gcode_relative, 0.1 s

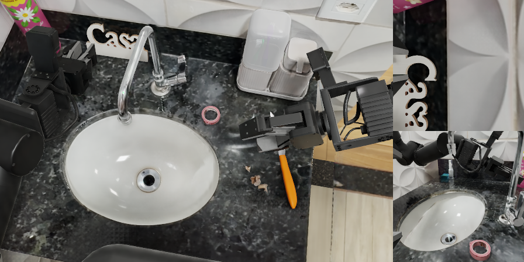R 377 -50 151, -24 86 -44, 14 -42 -90, 88. L 551 330 73, 91 0 -42, 0 -100 0, 26. Camera 145 3 753, 36 7 -93, 18 -98 0

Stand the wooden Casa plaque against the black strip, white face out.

T1 G91 G1 X0.0 Y0.0 Z0.0 A0.0 B0.0 C0.0 S88.2
T2 G91 G1 X-4.7 Y-1.1 Z1.0 A0.0 B0.0 C0.0 S26.9
